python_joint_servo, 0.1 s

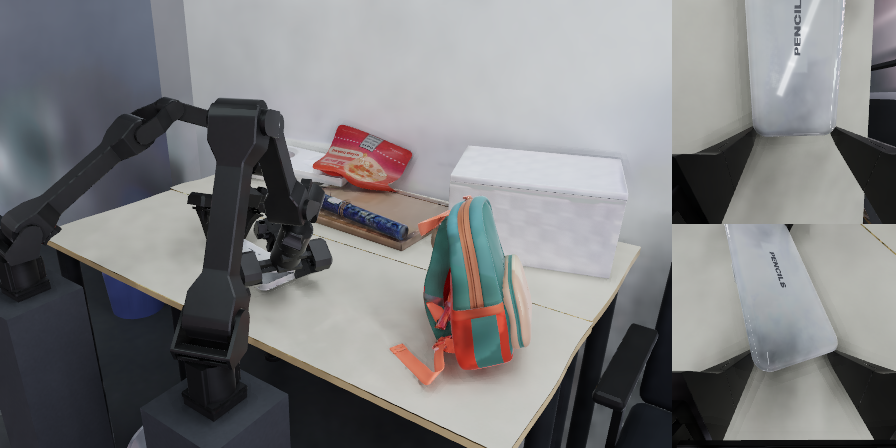R joints 21 117 54 0 -24 -36, 356 -37 18, 24 53 -81, 90 -44 -2, 83. L joints -9 150 127 -88 10 90, 402 154 44, -37 -11 -92, -92 16 36, 85. Camera -426 -775 601, 73 55 -40, 60 -80 0
right.servo_j([0.373, 2.039, 0.950, -0.003, -0.422, -0.629])
right.gripper.move(0.083)
left.servo_j([-0.163, 2.616, 2.211, -1.533, 0.175, 1.579])
left.gripper.move(0.085)

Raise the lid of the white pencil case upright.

right.servo_j([0.374, 2.039, 0.950, -0.003, -0.422, -0.629])
right.gripper.move(0.080)
left.servo_j([-0.152, 2.611, 2.203, -1.530, 0.172, 1.586])
left.gripper.move(0.086)
